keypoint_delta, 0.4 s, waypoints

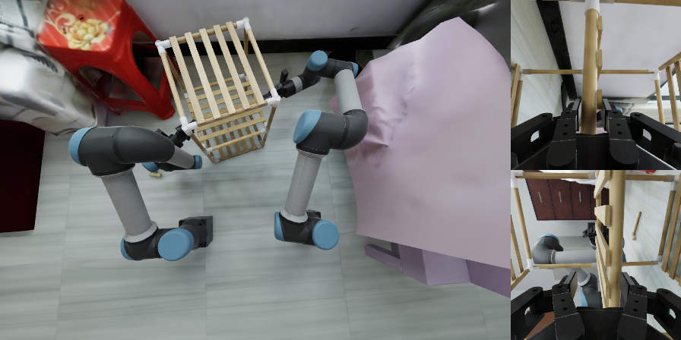R 75 819 483, -89 4 -46, 4 100 0, 50. L -276 833 358, 68 0 73, 0 -100 1, 23. Camera 1104, 3 99 15, 100 -3 0

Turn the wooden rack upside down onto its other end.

R471525498501494504495486504 L498500501502522497502478498
